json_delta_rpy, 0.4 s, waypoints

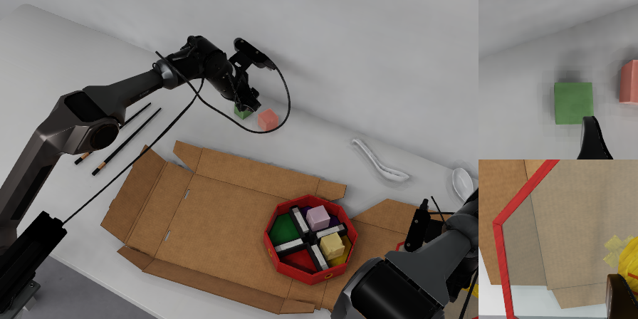R 326 -417 118, 4 -1 -100, 100 5 4, 24. L 564 83 84, 45 -18 -87, -38 -93 -1, 44. Camera -201 -297 984, 54 28 -79, 46 -89 0

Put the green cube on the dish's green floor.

{"right": {"position": {"x": 0.0, "y": 0.1, "z": 0.1}, "rotation": {"roll": -0.1, "pitch": 0.0, "yaw": 0.0}, "grip": 0.10}, "left": {"position": {"x": 14.1, "y": 25.9, "z": -2.8}, "rotation": {"roll": 0.0, "pitch": 0.9, "yaw": 1.5}}}
